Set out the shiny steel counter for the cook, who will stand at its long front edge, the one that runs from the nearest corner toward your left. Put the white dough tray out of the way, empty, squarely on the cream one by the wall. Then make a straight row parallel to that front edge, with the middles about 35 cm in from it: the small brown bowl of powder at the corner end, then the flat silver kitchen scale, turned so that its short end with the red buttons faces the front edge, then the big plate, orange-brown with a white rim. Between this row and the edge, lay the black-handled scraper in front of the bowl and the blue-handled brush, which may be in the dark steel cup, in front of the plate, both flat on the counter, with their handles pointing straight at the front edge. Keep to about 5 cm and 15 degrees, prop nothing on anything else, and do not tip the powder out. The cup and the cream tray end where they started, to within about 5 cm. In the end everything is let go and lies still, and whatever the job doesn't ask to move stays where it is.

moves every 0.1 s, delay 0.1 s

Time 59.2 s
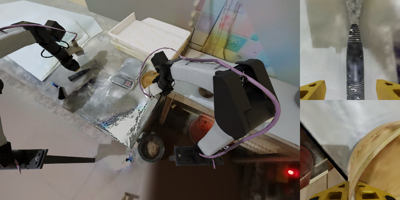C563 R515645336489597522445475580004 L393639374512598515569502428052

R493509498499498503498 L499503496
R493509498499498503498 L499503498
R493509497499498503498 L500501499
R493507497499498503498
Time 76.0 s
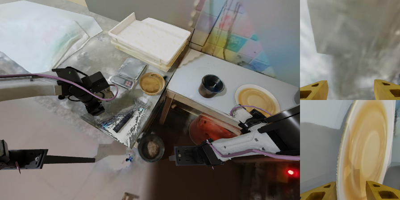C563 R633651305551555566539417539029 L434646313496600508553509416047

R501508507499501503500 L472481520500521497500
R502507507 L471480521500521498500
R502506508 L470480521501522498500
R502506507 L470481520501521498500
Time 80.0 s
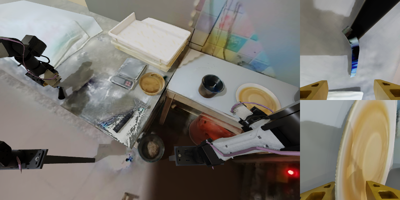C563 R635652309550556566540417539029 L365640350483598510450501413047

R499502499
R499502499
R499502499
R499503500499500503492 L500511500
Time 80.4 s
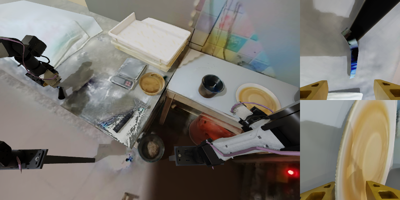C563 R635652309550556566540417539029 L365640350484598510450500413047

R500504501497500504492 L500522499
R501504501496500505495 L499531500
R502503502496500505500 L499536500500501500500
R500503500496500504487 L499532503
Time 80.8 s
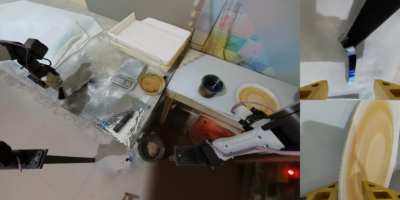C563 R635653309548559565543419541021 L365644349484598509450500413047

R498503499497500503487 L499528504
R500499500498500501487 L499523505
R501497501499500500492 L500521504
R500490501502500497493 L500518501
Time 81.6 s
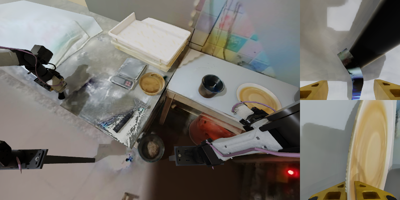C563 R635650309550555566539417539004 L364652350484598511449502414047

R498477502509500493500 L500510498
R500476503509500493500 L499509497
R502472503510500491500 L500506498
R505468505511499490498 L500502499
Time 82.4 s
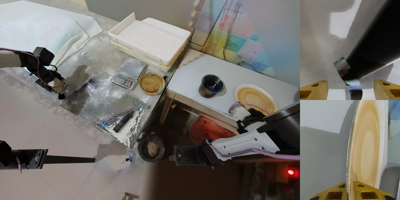C563 R631649308552551569539415535003 L364654350484598510449501414047

R513455508513499483498
R514455508512499483498
R515454509511499483498
R517454509511498483498
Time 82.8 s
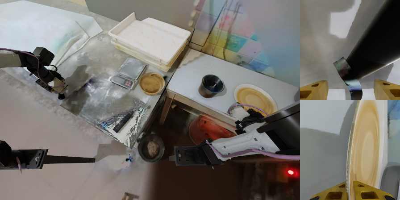C563 R630649308552551569540414533003 L364654350484598510449501414047

R517454509511498483498
R517455509511498483498
R517455509511498483498
R516457509510499483498
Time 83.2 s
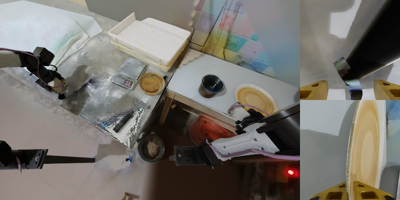C563 R630648308552549570539413532003 L364654350484598510449501414047

R514464508508499485498
R512473506506499488498
R509482504504500492498
R508487503502500494498
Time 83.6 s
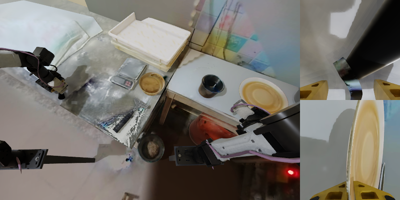C563 R632641309555539574530408527003 L364654350484598510449501414047

R506491502501501496498
R505494501501501497498
R502498500
hold
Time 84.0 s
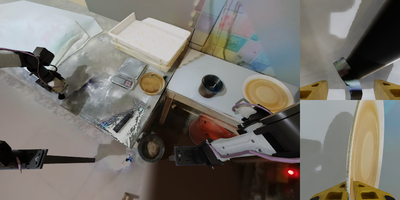C563 R634638310557535574526407525003 L364654350484598510449501414047

R500502499
R500504499
R500504499
R500504499
R499504499
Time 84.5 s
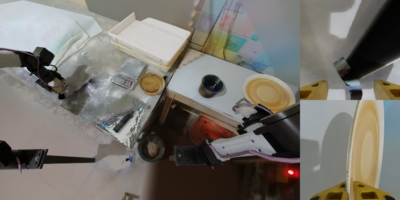C563 R634637310557534574525406524003 L364654350484598510449501414047

R499503499
R499503499
R499503500
R499503500
R499503500
R499503499 L497500501500500500486
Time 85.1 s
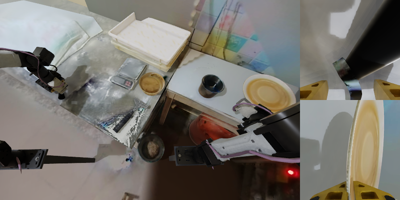C563 R635637310558534574525406524003 L364654350484598510449501414047

R499503500 L494500501500500500486
R499503500 L493500501500500500492
R499503500 L494500501500500500467
L497500501500500500467
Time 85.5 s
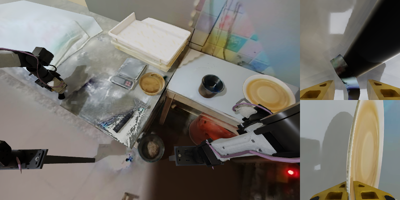C563 R635637310558535574525406524003 L363654350484598510449500414027

L499500501501500500481
L499499501501500500481
L499499501501500500481
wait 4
L499486501
L499473500
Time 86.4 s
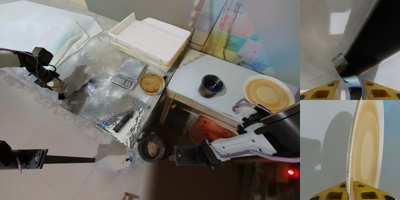C563 R635638310558535574526406524003 L363654350484598510449501414020

L502469499500495499490
L506467501502491498490
L510473502503483497490
L513482498502478496490
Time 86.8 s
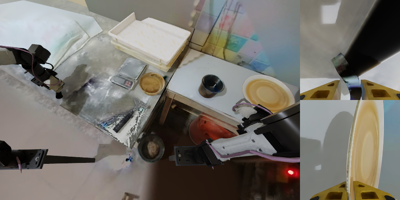C563 R635638310558535574526407524003 L362650348484598508453499412020

L515487497502474495490
L518489497502472495490
L521489498502471495490
L521489499502471495490
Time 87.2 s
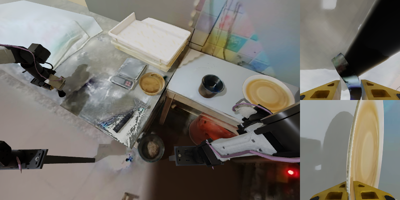C563 R635638310558535574526407524003 L364648346485599504475500403020

L520491499502470495490
L519493497501470496490
L520494497501470496490
L520494497500470496490
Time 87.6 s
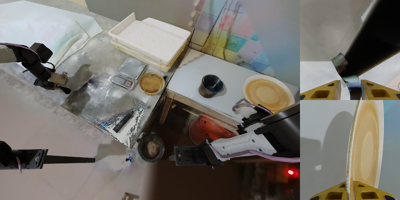C563 R635638310558535574526407524003 L368647345487599502502502400020

L520495498500470496490
L520496497500469496490
L520498497499469497490
L521499496498470498490
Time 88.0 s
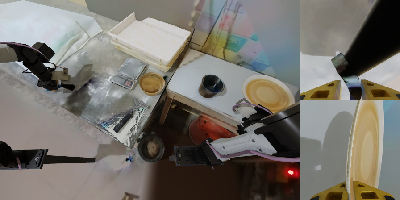C563 R635638310558535574526407524003 L371646343489599499530502405020

L521499496498470498490
L520499496498470499490
L520499495498470499490
L520499496498469499490
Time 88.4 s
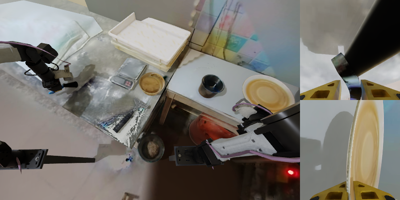C563 R635638310558535574526407524003 L376646341491599495555501416020

L520500496497469500490
L519500496497469500490
L519500496497470501490
L519499495497470501490
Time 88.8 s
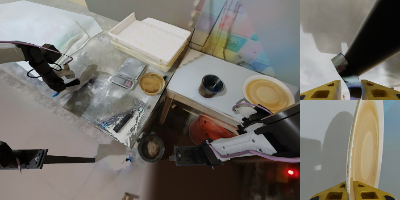C563 R635638310558535574526407524003 L379646339492599491576500435020

L519499495497470502490
L519500496497470502490
L517504496497473502490
L515508497497477502490
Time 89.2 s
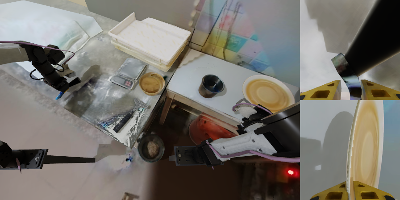C563 R635638310558535574526407524003 L383646337494599487591500458020

L512512498498484501490
L510514500498490501490
L508514501499495500490
L507515500
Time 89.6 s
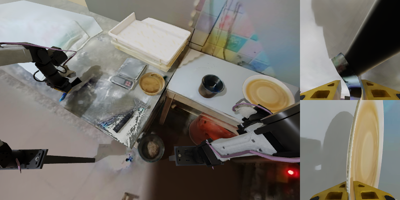C563 R635638310558535574526407524003 L385649337495599485596500472020

L507512500
L507511500
L507512501
L506514500
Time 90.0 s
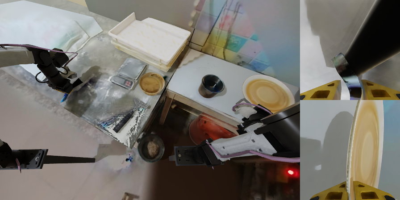C563 R635638310558535574526407524003 L385651337496599485596500473020

L506513500
L506510500
L506507500
L506506500
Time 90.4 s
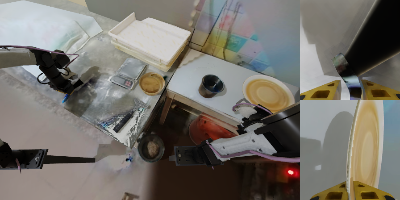C563 R635638310558535574526407524003 L385653337496599485596500473020

L506506499
L505505499
L504502500
L502500501
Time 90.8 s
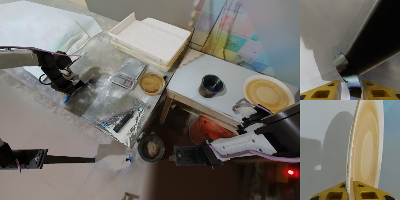C563 R635638310558535574526407524003 L386654337495599484596500473019

hold
hold
hold
hold
hold
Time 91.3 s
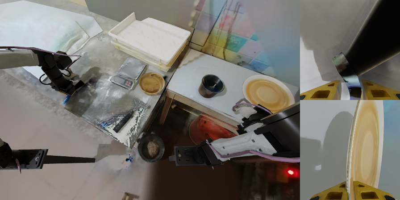C563 R635638310558535574526407524003 L386654336495599484596500473019

hold
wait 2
R493488502500499500498 L501500501501500500530
R487477504500497500498 L500500501501500500530
R481464505500497500498 L500500501501500500523
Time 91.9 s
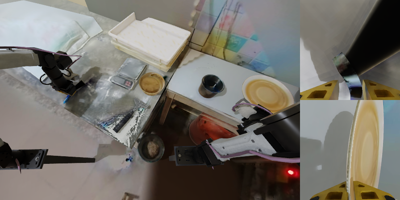C563 R634637310557536574527407525003 L387655337495599484596500473035

R478457508500496499498
R480469507499496501498 L498499499
R475481507498495504498 L498492499
R471486508497494505498 L498485499
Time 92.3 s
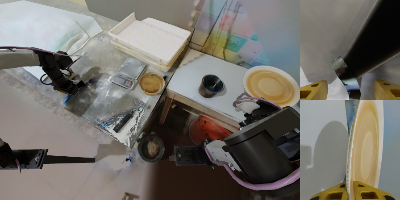C563 R627624312554532577522405524003 L387655337496599484596500473048

R471484510498493503498 L498482499
R468483511499492501498 L498477499
R465489511499491501498 L498474499
R460492512498489501498 L498471498
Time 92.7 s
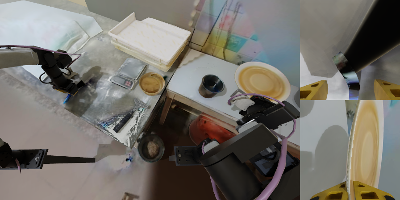C563 R617620316546535582521406528003 L387653337495599483596500473048

R471496507499493501498 L498474499
R470499506498493502498 L498472498
R466500507498492502498 L498471498
R458497510499490501498 L498468499
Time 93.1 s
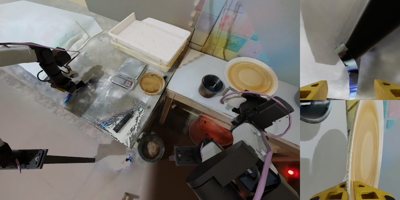C563 R606618319536536586519407531003 L387649337495598482596500473048

R470496507499493501498 L498471499
R473497505499494501498 L496471498
R471498506498495501498 L495470496
R463495508499492500498 L493468496
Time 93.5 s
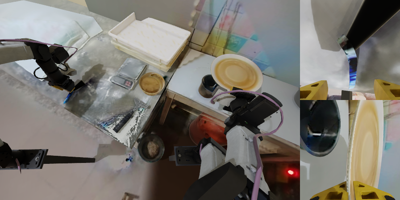C563 R594618323525536590516407533003 L387645337495598483596500473048

R472495506500494500498 L494471497
R474497504500496500498 L486470493
R472498504499496501498 L478469489
R463497505499493500498 L470467486
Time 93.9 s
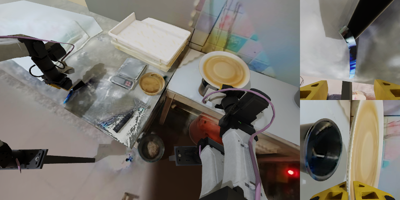C563 R582617326514537592512407535003 L386640337495598483596500473048

R474495504500496500498 L473473486
R476495502500498500498 L476478484
R474495502500498500498 L479482484498502501500
R466493503501497500498 L477482483498502502500
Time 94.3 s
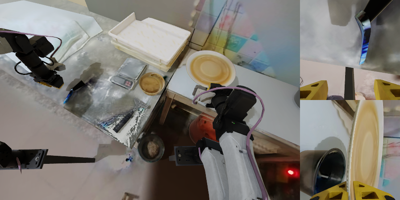C563 R569617328504538592508408538003 L380633335497599485597499475048

R477493503 L480483486
R480494502502501500498 L486486489
R478493502502501500498 L490490491
R469493503502498499498 L491492492
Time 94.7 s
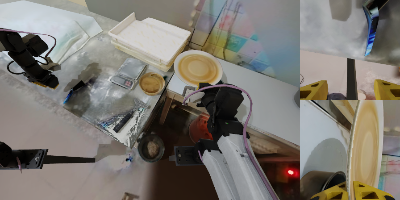C563 R557617329495539592505408540003 L377631333497599484597499475048

R478492502 L492492492
R480491504503501500498 L491492492
R478488505504501500498 L492493494
R468485506505499501498 L494495497
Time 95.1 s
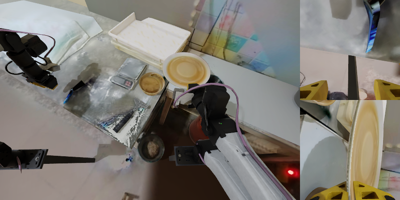C563 R545620328487543589500410543003 L376630332496599483596500474048

R478481507507500502498 L497498499
R478475511509501502498
R475471513510501503498
R464470514510499503498
